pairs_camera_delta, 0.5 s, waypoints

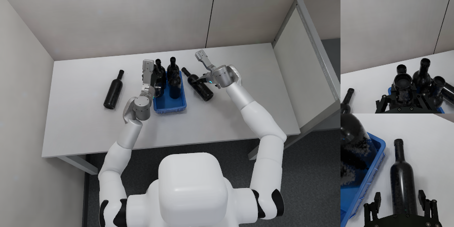R 157 -186 1269, -30 -11 95, 83 -53 20, 69. L -76 -197 1102, 13 -71 70, 99 11 -7, 27. Camera 1222, -2 -40 -91

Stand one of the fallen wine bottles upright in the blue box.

R: position x=+7 y=+1 z=+26 rotation rx=-4.7 ry=+2.1 rz=-2.4 grip=+1 | L: position x=+14 y=-11 z=+5 rotation rx=+0.6 ry=-0.1 rz=+0.0 grip=-27
